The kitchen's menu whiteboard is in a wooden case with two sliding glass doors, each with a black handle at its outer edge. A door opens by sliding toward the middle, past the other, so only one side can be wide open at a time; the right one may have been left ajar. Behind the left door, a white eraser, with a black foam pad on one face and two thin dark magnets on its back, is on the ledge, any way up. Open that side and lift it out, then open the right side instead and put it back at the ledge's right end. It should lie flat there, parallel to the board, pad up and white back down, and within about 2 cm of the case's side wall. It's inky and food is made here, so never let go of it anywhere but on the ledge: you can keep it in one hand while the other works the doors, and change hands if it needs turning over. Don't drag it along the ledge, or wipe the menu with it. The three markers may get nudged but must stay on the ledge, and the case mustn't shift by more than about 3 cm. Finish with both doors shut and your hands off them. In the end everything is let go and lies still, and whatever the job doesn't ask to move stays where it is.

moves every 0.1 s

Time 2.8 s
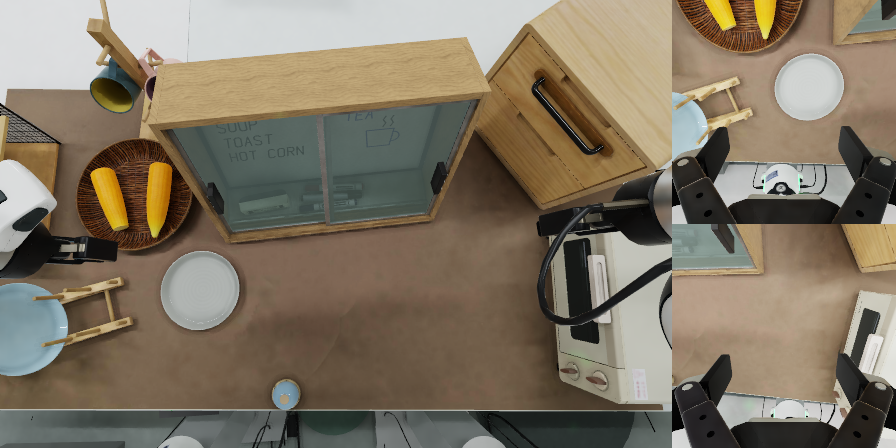C581 R586628268497600501600503509088e601587152 L410640258498600497600502502088e410585140

R491510505506500500460 L509505504505499500460
R483519511512500501460 L518510508510499500460
R475529513517500501460 L529515512515498501460
R470533510520501501463 L536517510518497501461
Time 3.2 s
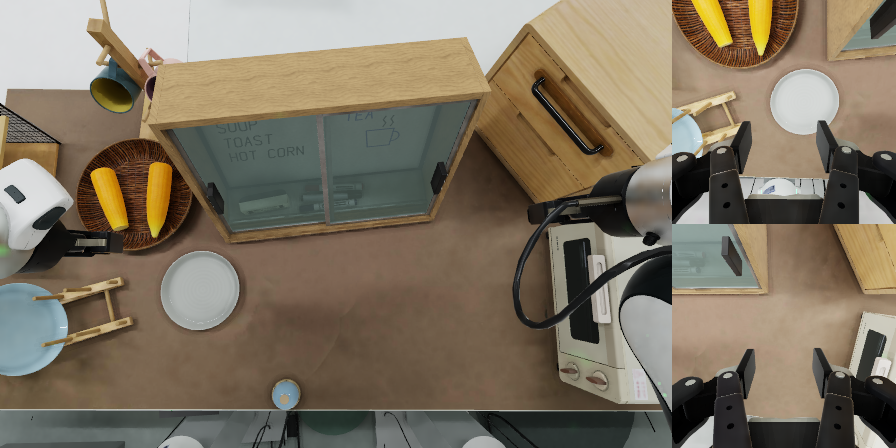C581 R583632273496599510599503510053e601587150 L413642262498600504600502501057e411585139

R473530503518501501480 L533515505517497501476
R475530500519501500485 L531515503518497501485
R476530501520502500500 L529515503519496501500
R480527501519502500500 L525514503517496501500
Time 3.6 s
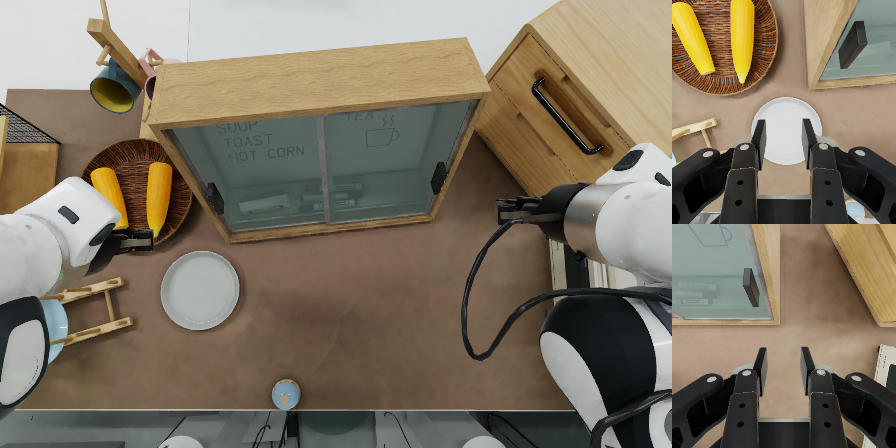C581 R572642279493595530599503511032e600585141 L425647267498597523600501503033e412584132

R479529502519502500500 L527515503517496502500
R478530504520502500500 L528515505518496502500
R480527503519502500500 L526514505517496502500
R479529505518501500500 L526514504517496502500
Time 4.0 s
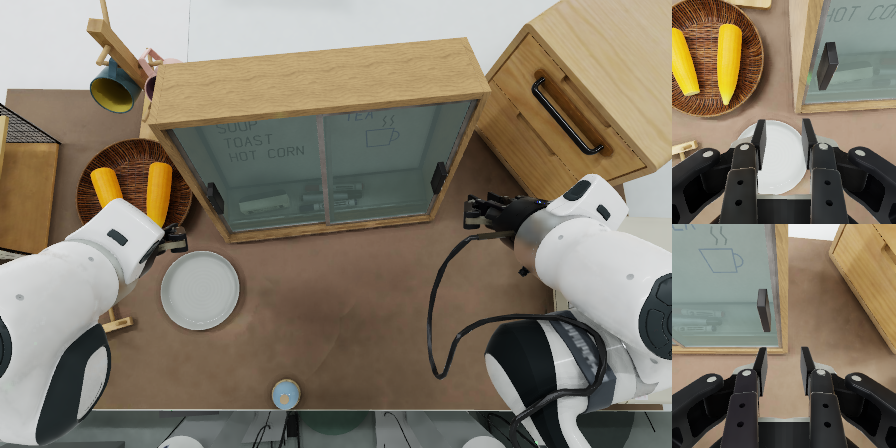C581 R565651284493587548599502511032e600585137 L434652270497592538600501506033e414585127

R479529507518501500500 L525513505518496502500
R479529509517501500500 L525513506518496501500
R484531514513501501500 L525516509517497501500
R490530517508501501500 L521518511516497501500
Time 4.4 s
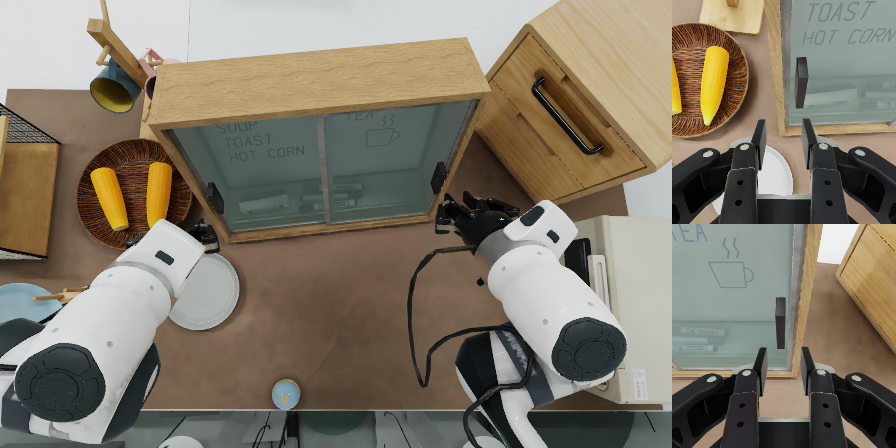C581 R558660287493579561599500511032e599585139 L443657273495585553600501508033e415585126

R496526520505501501500 L517517512515497501500
R498519519503501501500 L513515512512497500500
R498510513 L508514512508497499500
R498502509 L503512512505498499500
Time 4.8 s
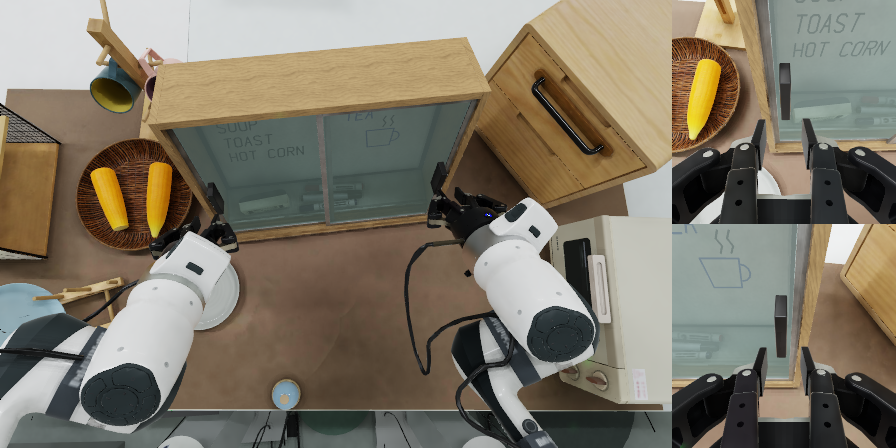C581 R558668290493578562599500511032e598586145 L447662276493579561600501510033e417585128

R498496507 L500510512504498499500
R499494505 L500509512503499499500
R499495505 L501508511
R500497504 L502507510
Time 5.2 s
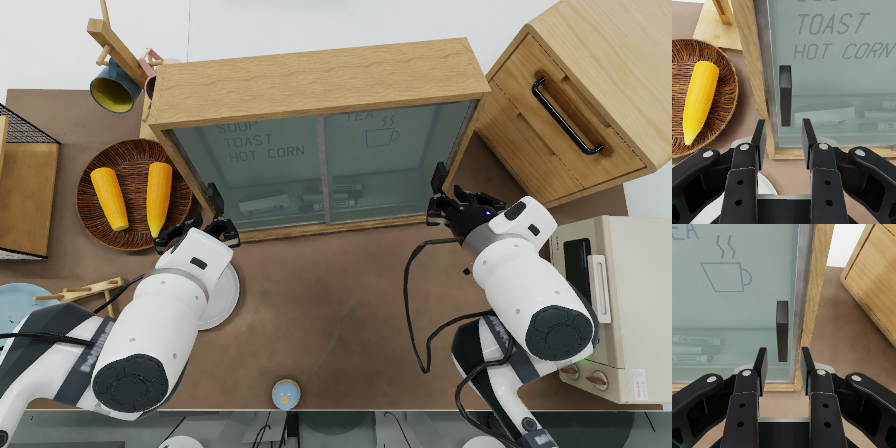C581 R558667291493577563599500511032e598586145 L447665278493578562600501510033e418585130

R500499503 L502506510
L502505511503499499500
L502502510503499499500
L502500508
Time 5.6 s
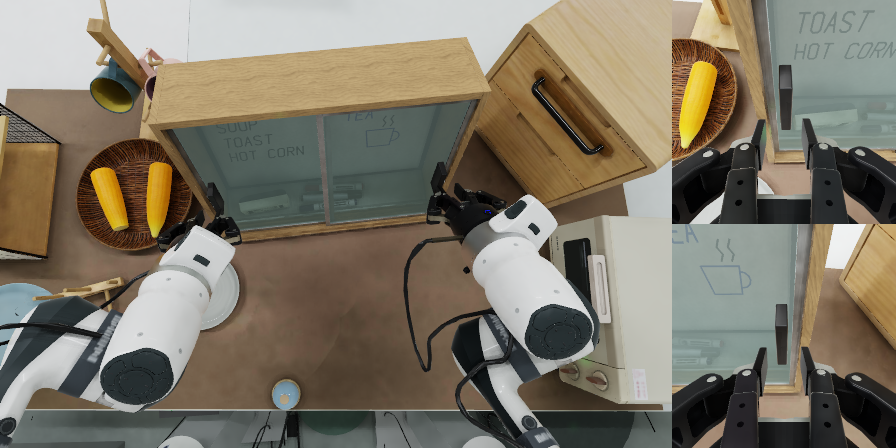C581 R558666292493577564599500510032e598586146 L446667279493578562600501510033e418585133

L503498507
L503497506
L503496506
L502496506
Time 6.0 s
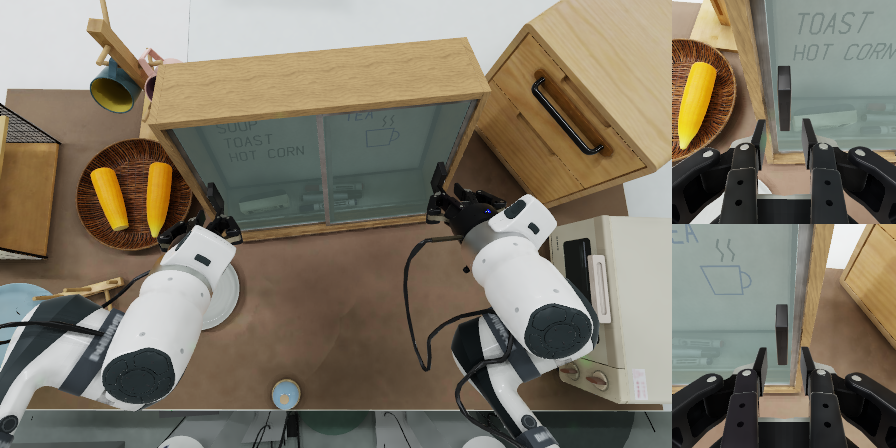C581 R557666292493577564599500510032e598586146 L447668280493578563599501510033e418585133

L502497505
L501498504
L501500502
hold
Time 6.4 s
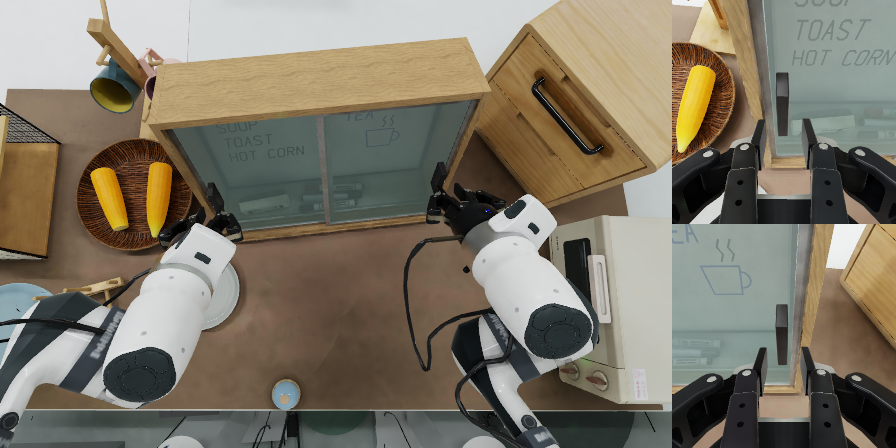C581 R557666292493577564599500510032e598586146 L447667281493577564599500511033e418585134

hold
hold
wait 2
L499507505
L498514510
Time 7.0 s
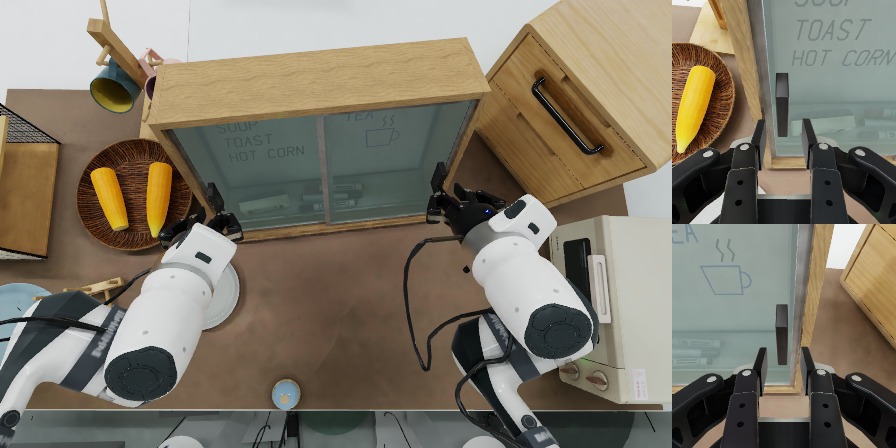C581 R557666292493577564599500510032e598586146 L447668282493577564599500511033e418585135

L497521515
L497526518
L499520515
L501512510
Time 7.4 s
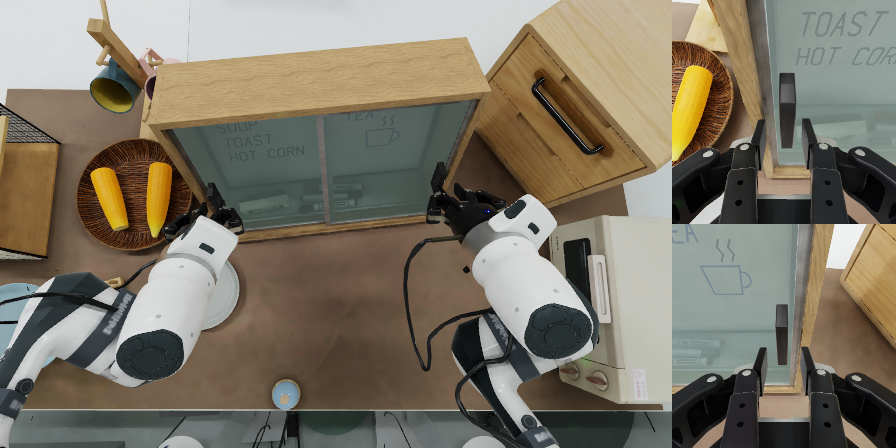C581 R557666292493577564599500510032e598586146 L446674285493577564599500511033e417585141

L502504506
L502499503
L501498501500499500487
L500498500500499500487
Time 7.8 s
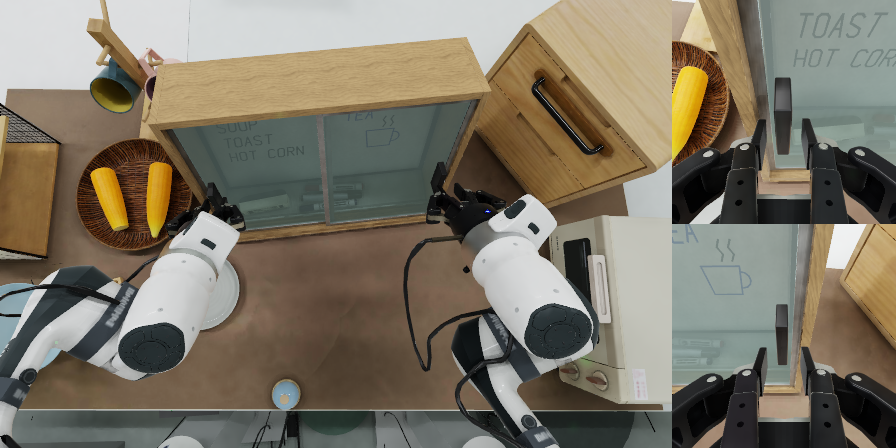C581 R557666292493577564599500510032e598586146 L446675287494577564599499511032e416586143

L499499499500500501487
hold
L498500499
hold
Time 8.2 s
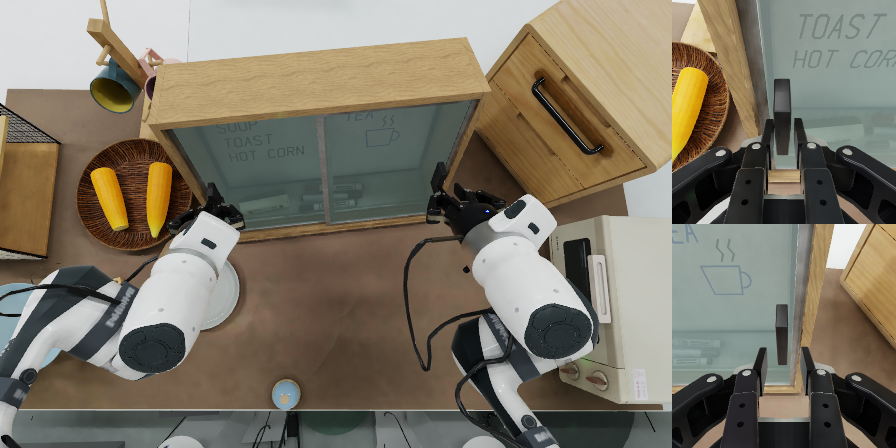C581 R557666292493577564599500510032e598586146 L446674287494577564599500511020e416586143

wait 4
L505500499
L511500500
L524500502
L534500505
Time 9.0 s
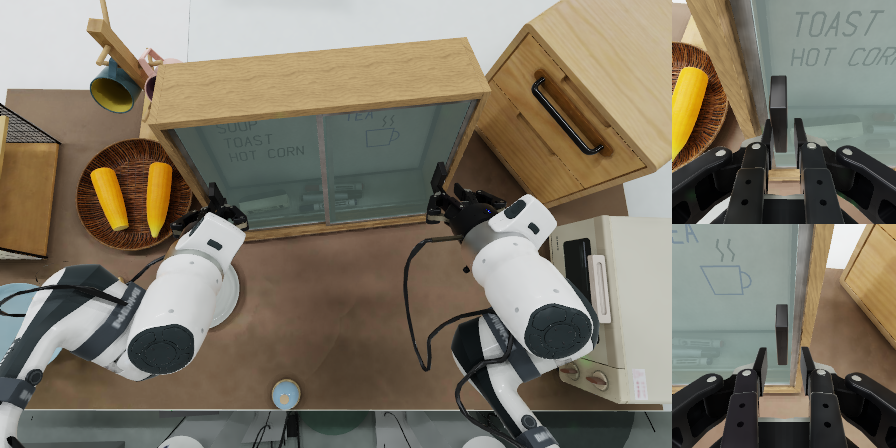C581 R557666292493577564599500510032e598586146 L448674286492577564599502511020e417586144

L547500507
L555501509
L547501508
L549502509499500497500
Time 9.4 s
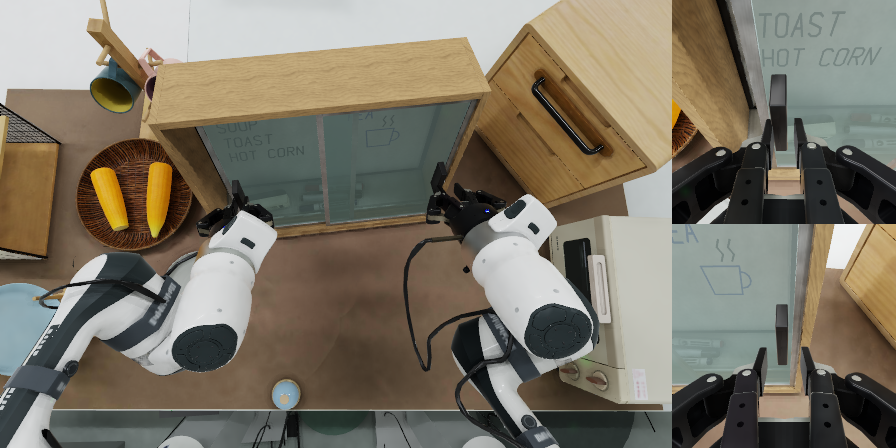C581 R557666292493577564599500510032e598586146 L460674287491576564599502511020e417586147

L551502510499500497500
L544502509
L549502510499501497500
L551502510
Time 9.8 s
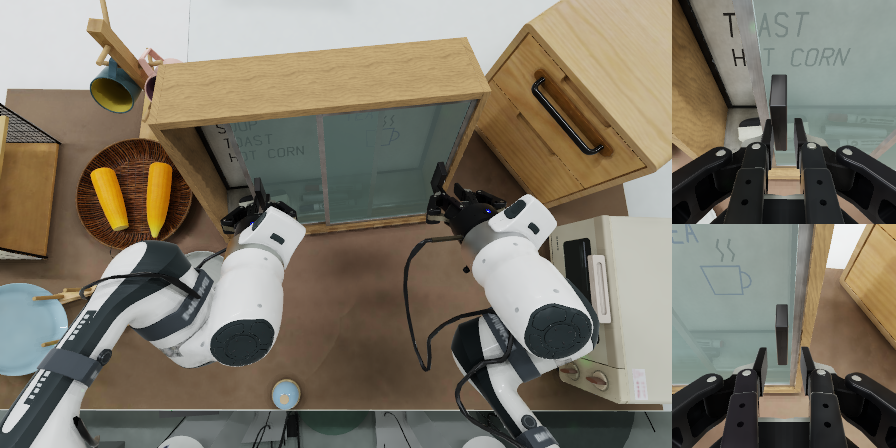C581 R557666292493577564599500510032e598586146 L470674288491577564599502512020e418588153

L544502509
L549502510
L552502510
L545503509
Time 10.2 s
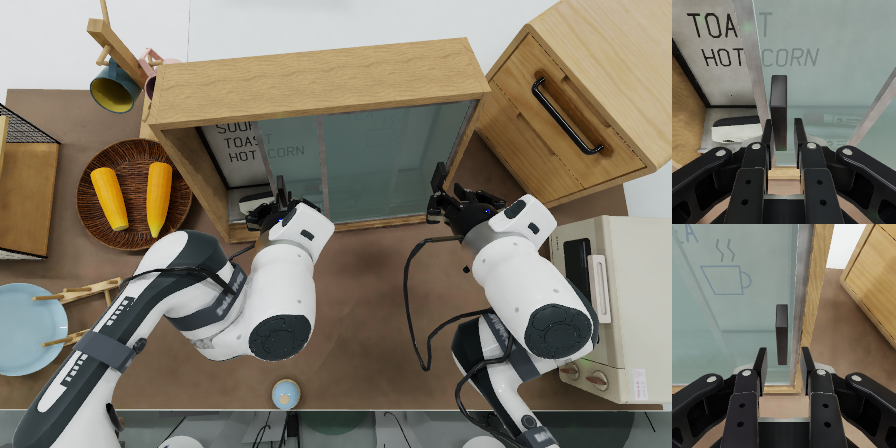C581 R557666292493577564599500510032e598586146 L480674289491577564599502512020e419589158

L549503510
L552503510
L542503509
L531504507
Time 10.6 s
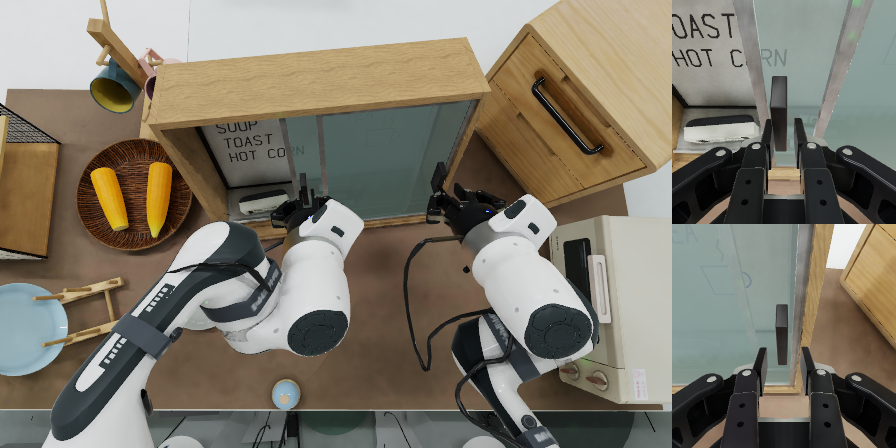C581 R557666292493577564599500510032e598586146 L491674291491577564599501512020e421592164

L520504506
L512504505
L509498498500501499513
L508492491500501499513
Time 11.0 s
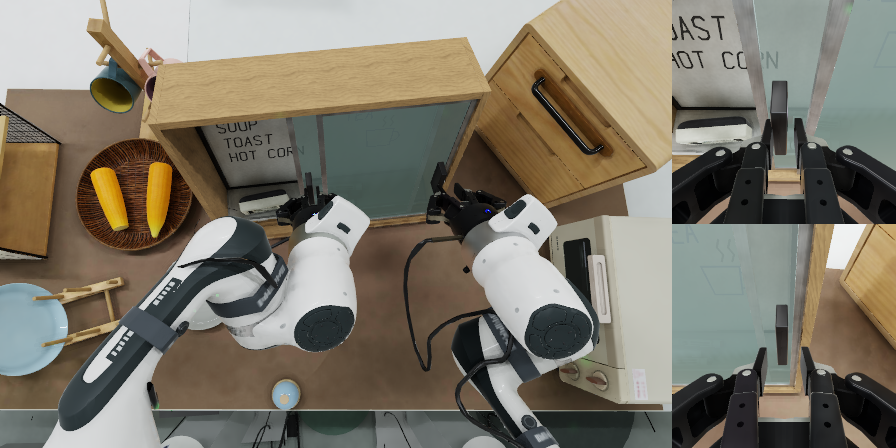C581 R557666292493577564599500510032e598586146 L494673292492577564599500512026e422593165

L508483483500501499513
L506475475
L499480471498494496530
L493488469496488494530
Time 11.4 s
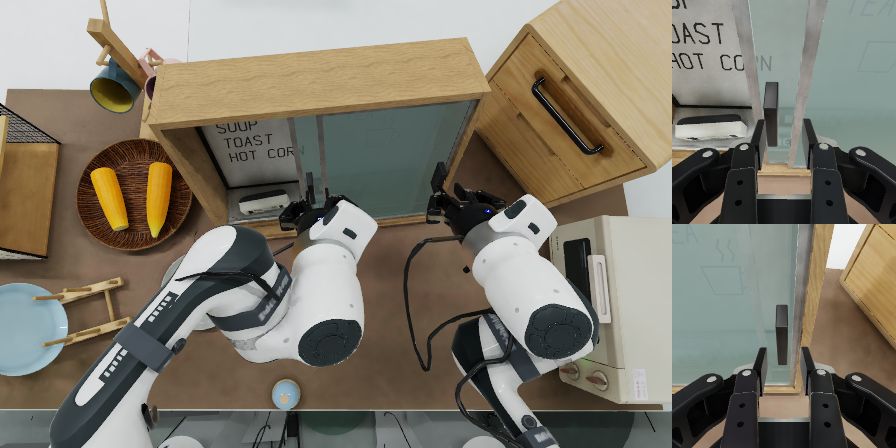C581 R557666292493577564599500510032e598586146 L496667289493576564599497514039e422592162

L487501471495482491530
L484512475495478489517
L483519478494476487505
L484521479494476487500
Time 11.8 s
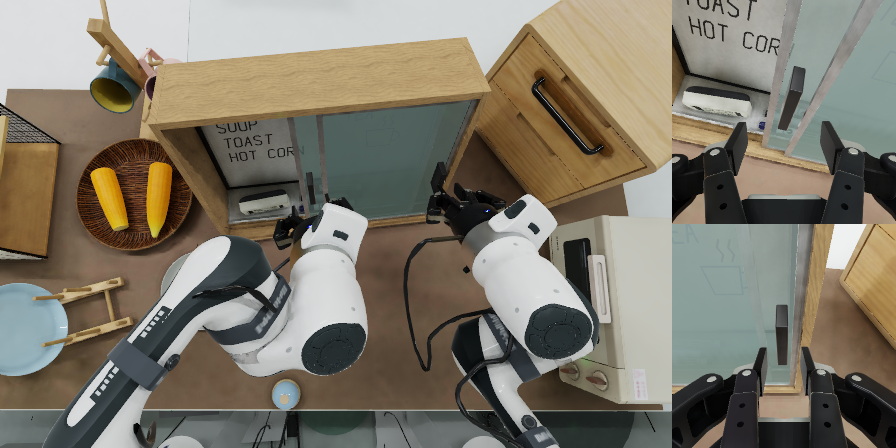C581 R557666292493577564599500510032e598586146 L493668285489579560594489532063e422590159

L484521480494475486500
L484520481495475486500
L483520482495475486500
L483520482495475486500
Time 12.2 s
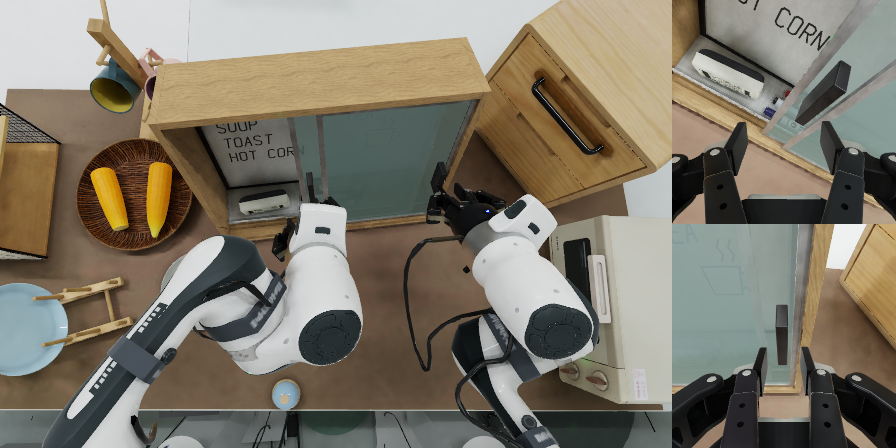C581 R557666292493577564599500510032e598586146 L489673282486583553579477557063e422590159

L483519482494475486500
L484519482494475486500
L484518482495475486500
L484518482495475486500
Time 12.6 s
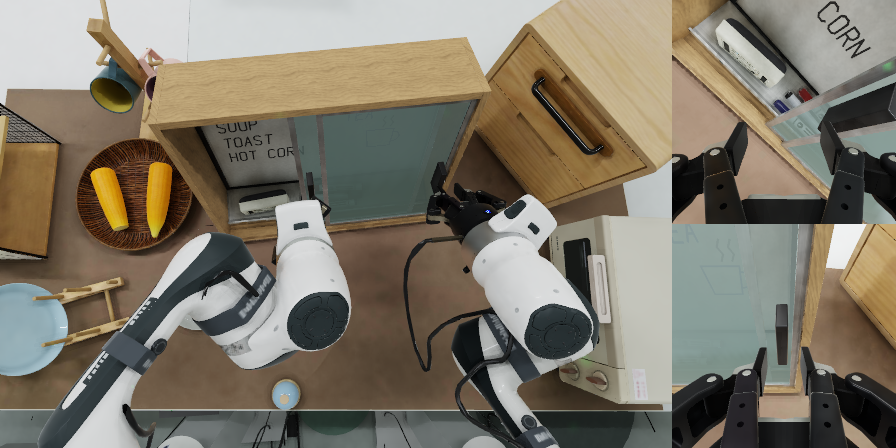C581 R558666292493577564599500510032e598586146 L486678280486587547561471573063e422590160

L484518481495475487500
L483518481495475487500
L483517481495475486500
L482517481495475486500
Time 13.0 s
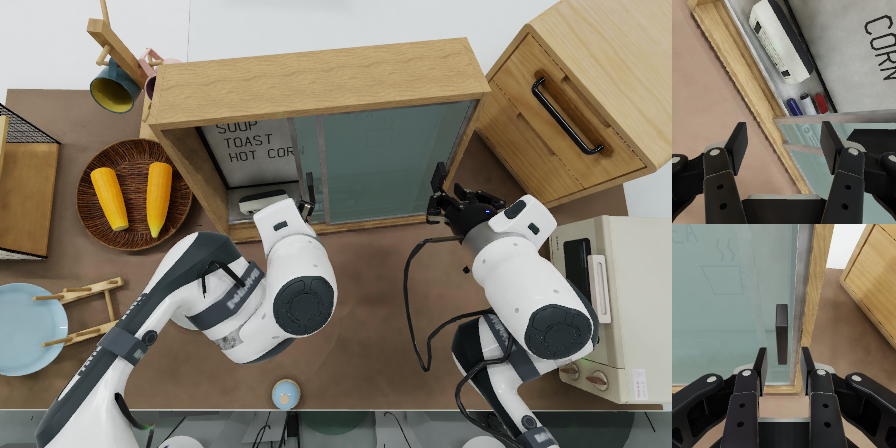C581 R557666292493577564599500510032e598586146 L482684277487591538533468588063e421590160

L482516482495475486500
L482514483496475486500
L486510486498482489500
L488508487498484490500
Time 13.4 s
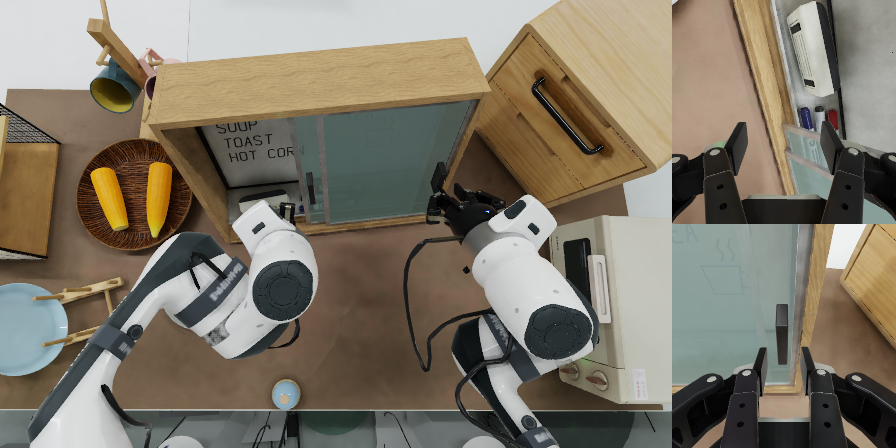C581 R557666292493577564599500510032e598586146 L478688274489594531509469595063e420590160

L490508487499486491500
L490508488499486491500
L491507489500488492500
L491506490500489492500
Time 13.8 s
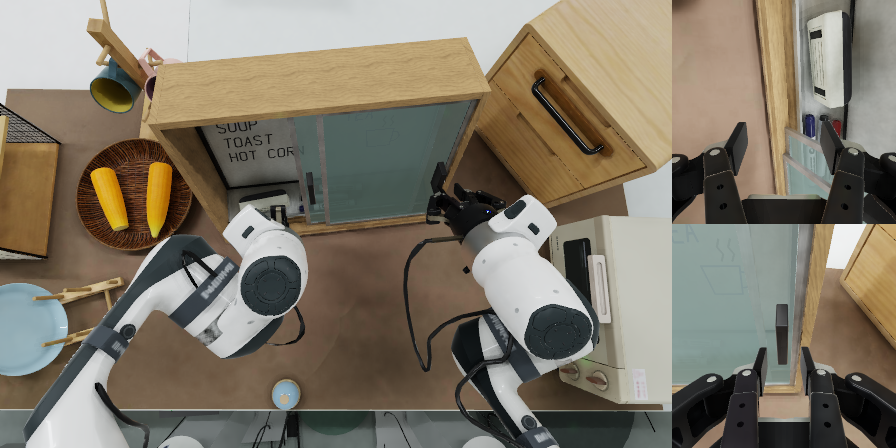C581 R557666292493577564599500510032e598586146 L477690272492595528495471596063e420590159

L491506490500489492500
L490506489499488491500
L491504490500491493500
L493502492500494495500
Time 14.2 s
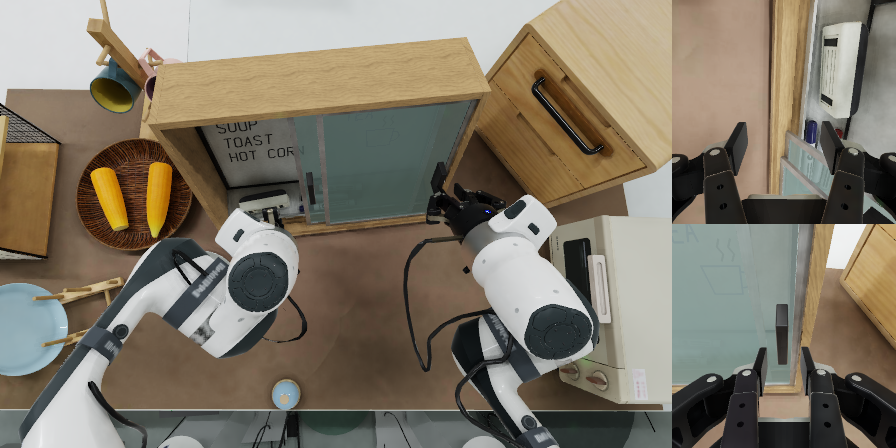C581 R557666292493577564599500510032e598586146 L475692271494596526484473595063e419590158

L495500493501497497500
L496500493501498497500
L496500493501499497500
L496500493501499497500
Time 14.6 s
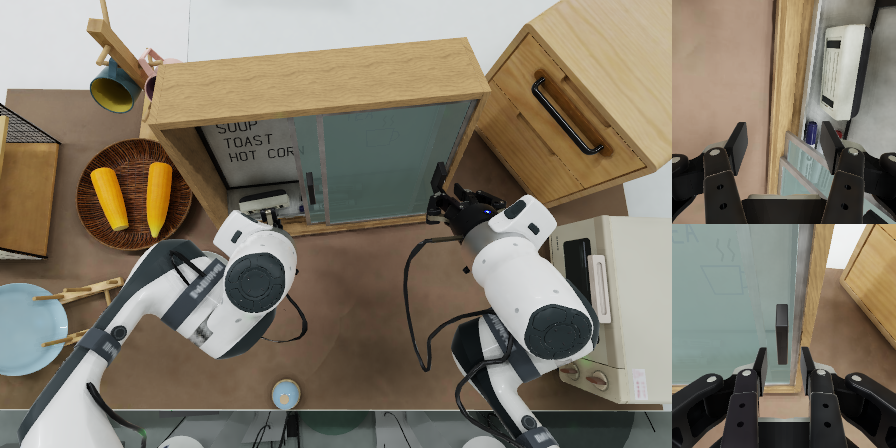C581 R557666292493577564599500510032e598586146 L475692271495596526481473595063e419589158

L496499494
L497499496
L498499498
hold
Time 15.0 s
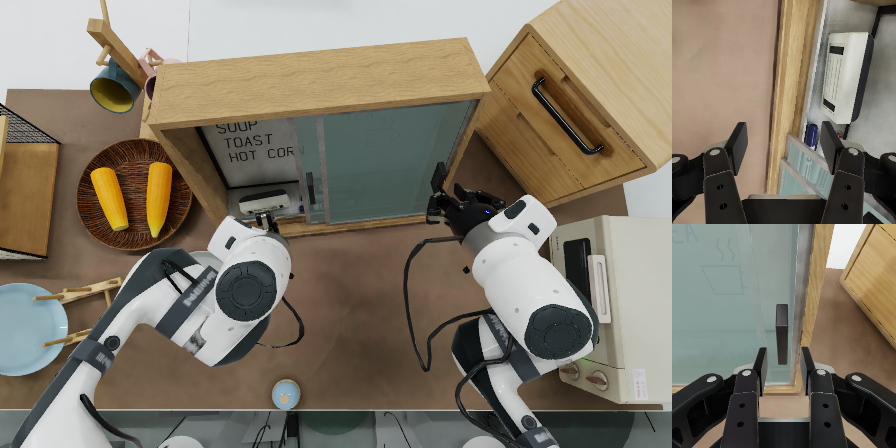C581 R557666292493577564599500510032e598586146 L474692270496596527479472594063e419589155

hold
L502501501
L502501501
L503501501
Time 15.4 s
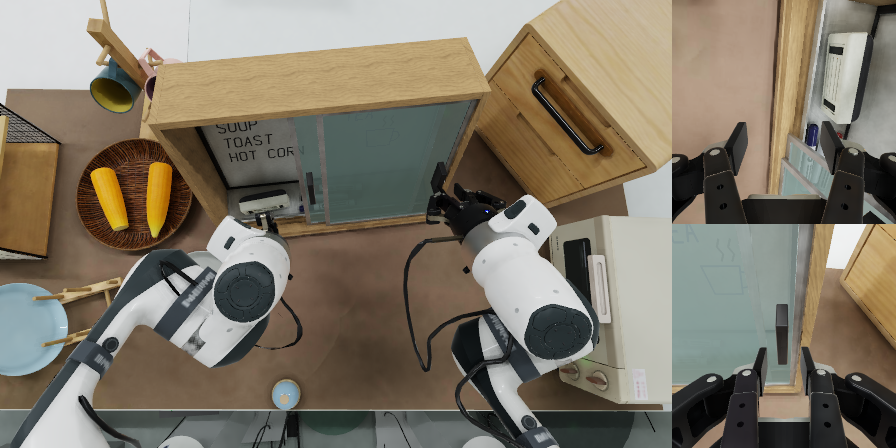C581 R557666292493577564599500510032e598586146 L474692269496596527481473594063e419588155

L503501501
L502501501
L502501502
L501501502
L501501502
L500501515498500500500
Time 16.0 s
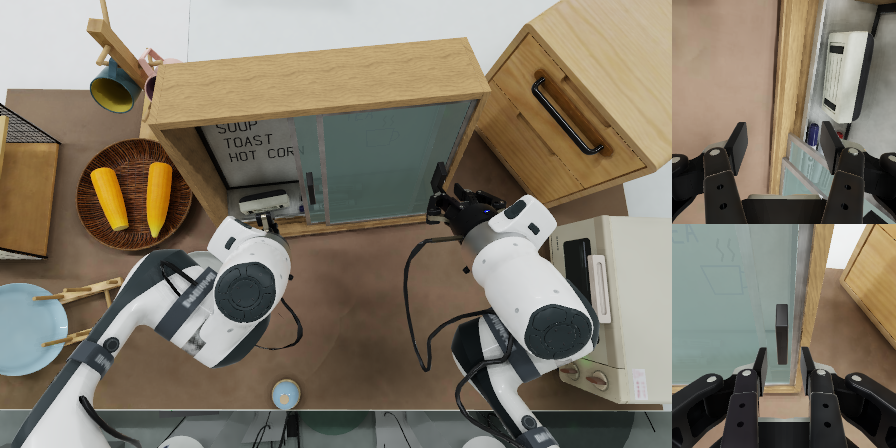C581 R557666292493577564599500510032e598586146 L474692269496596527481473594063e419589156

L499502529496500500500
L497503542494500500500
L496504550492500500500
L497505540493500500500
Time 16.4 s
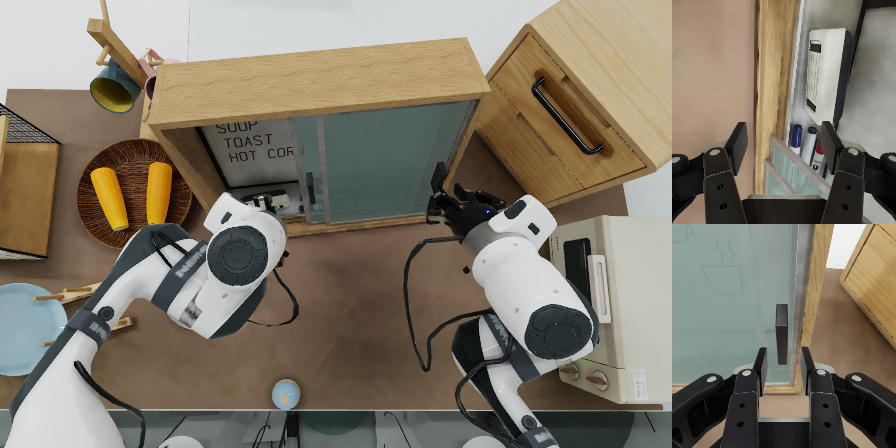C581 R557666292493577564599500510032e598586146 L473691277498597524481476595063e418591162

L498505541493500501500
L498503543493500501500
L499500534494500502500
L498503536495500502500
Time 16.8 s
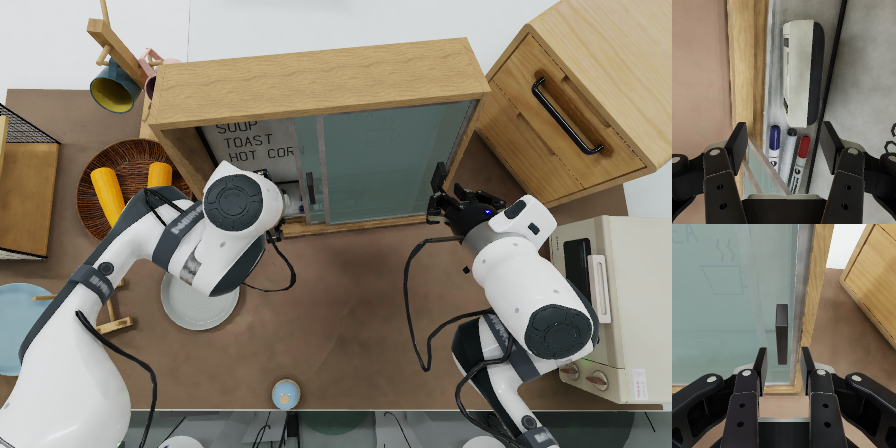C581 R557666292493577564599500510032e598586146 L472693289499598518480482596063e418597175

L497508536494500502500
L496514529496500502500
L496520523497500502500
L496524514498500503500
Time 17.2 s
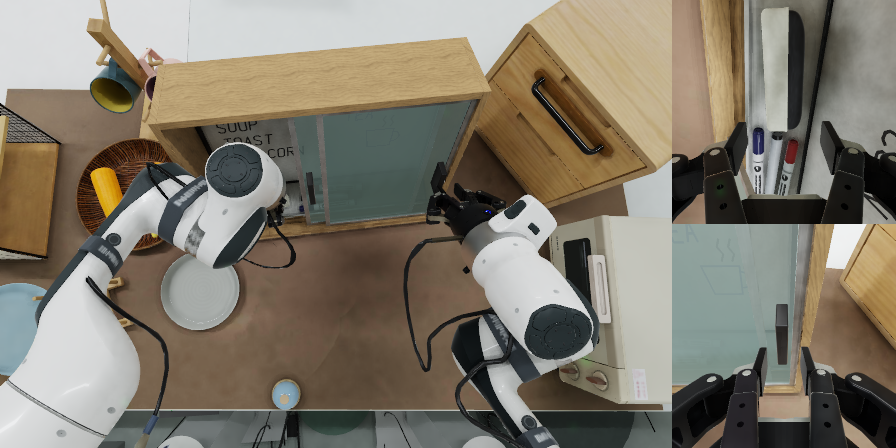C581 R557666292493577564599500510032e598586146 L472697295501599514480486597063e418603182

L496524508499500503500
L496522506500500503500
L496520506501499503500
L496514506502499503500
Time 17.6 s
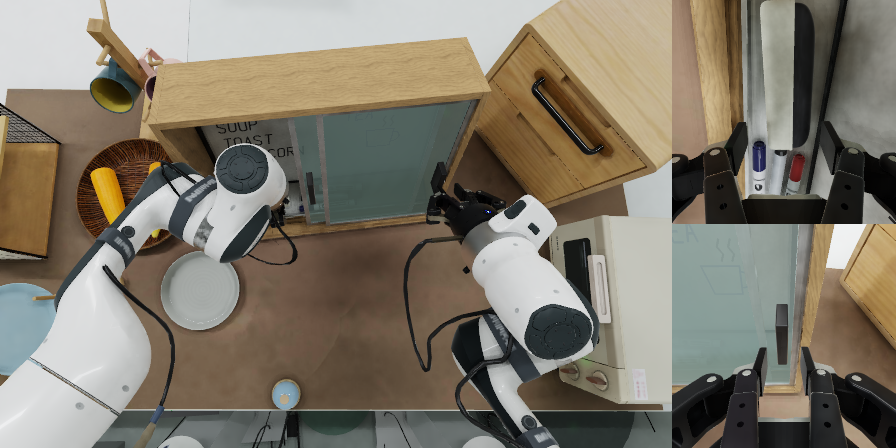C581 R557666292493577564599500510032e598586146 L473705295500599511481489598063e419606186

L496513506502499503500
L495512505503499503500
L495511504503498503500
L495509504503498502500
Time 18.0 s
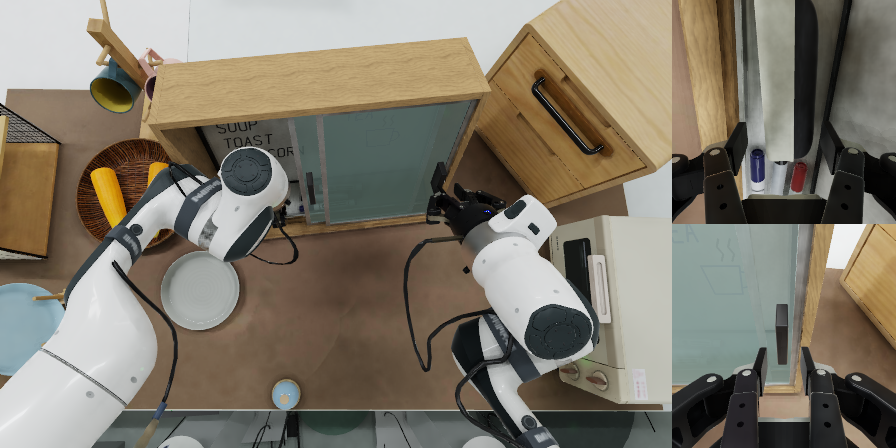C581 R557666292493577564599500510032e598586146 L473709296500599511482489598063e419607187

L495508503502498502500
L494508502502498502500
L494509502502498503500
L494509502502498503500
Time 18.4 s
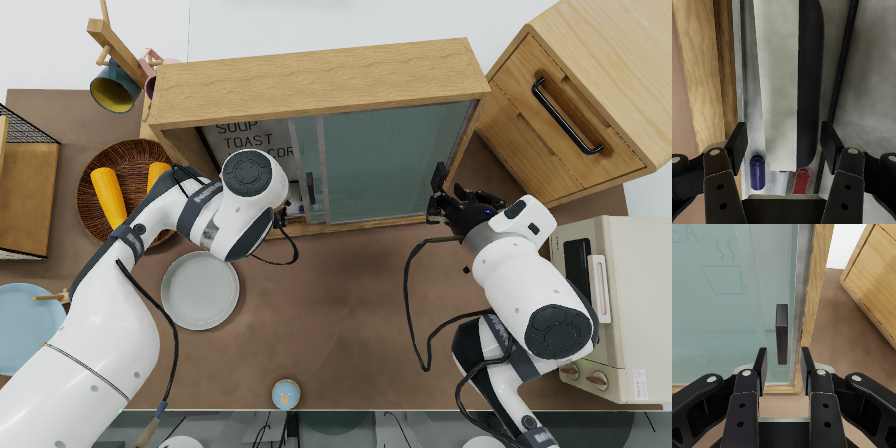C581 R557666292493577564599500510032e598586146 L473712296500599511482489598063e419608188

L495506502503498503500
L495503503503497502500
L495501502503497502500
L494500502502497503500
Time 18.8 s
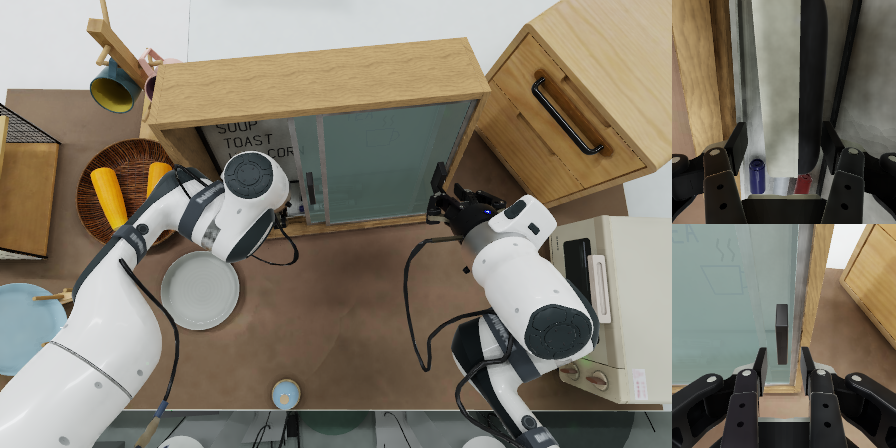C581 R558666292493577564599500510032e598586146 L473713296500599511483489598063e419608188

L494500502502497503500
L494499502502497503500
L495499501502497502500
L497499500
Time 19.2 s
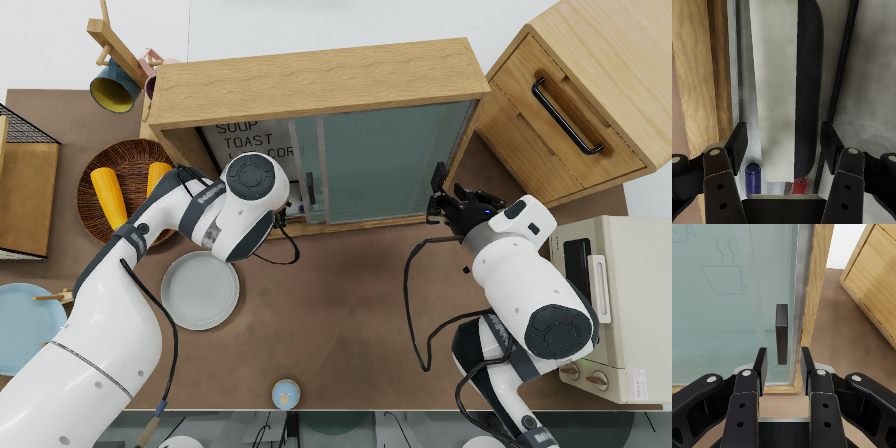C581 R558666292493577564599500510032e598586146 L472713296498599513481487597063e419608188

hold
hold
hold
L500498499
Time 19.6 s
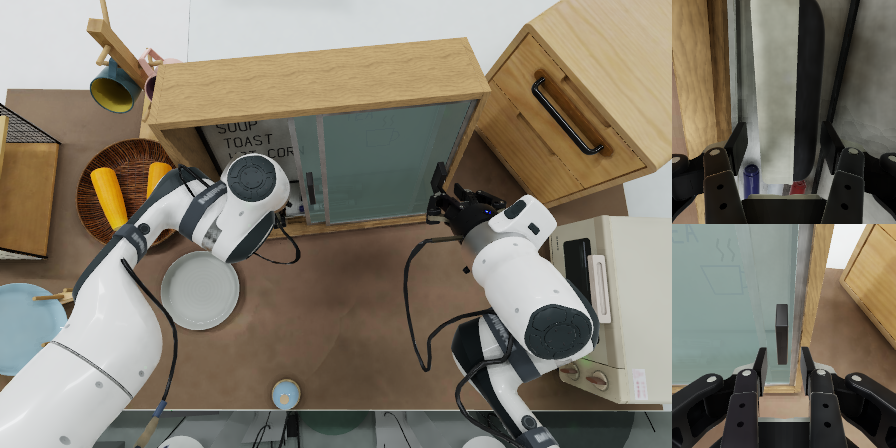C581 R558666292493577564599500510032e598586146 L472714296498599513480486597063e419608188

L500498499
L499498499
L499499499
hold
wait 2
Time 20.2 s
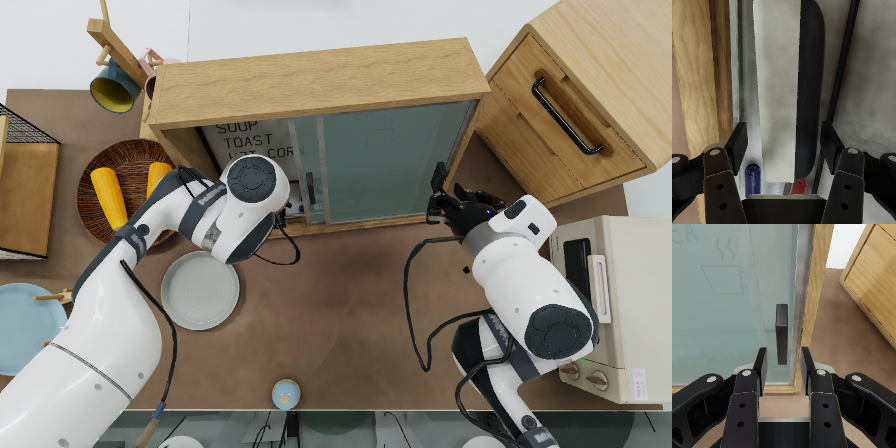C581 R558666292493577564599500510032e598586146 L472713296497599514480486597063e419608188

hold
hold
L500500500500500500460
L500500500500500500460
L500500500500500500460
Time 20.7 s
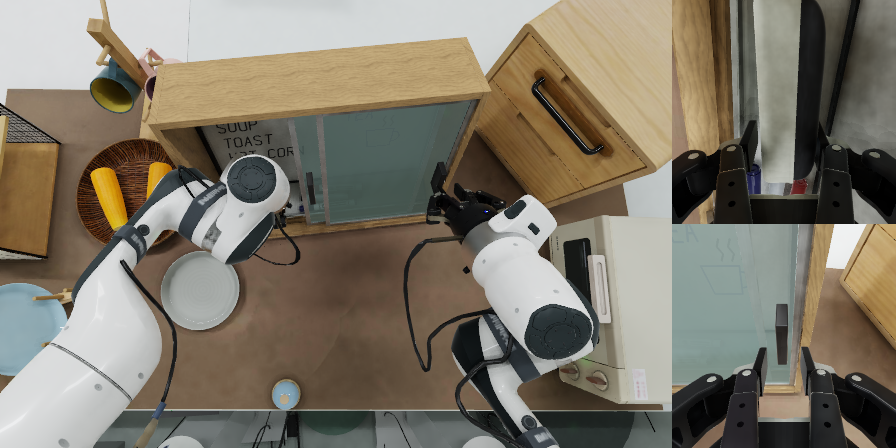C581 R558666292493577564599500510032e598586146 L472713296497599514480486597042e419608188

L500500500500500500460
L500501500499500500463
L500501500499500500465
L500501500499500500465
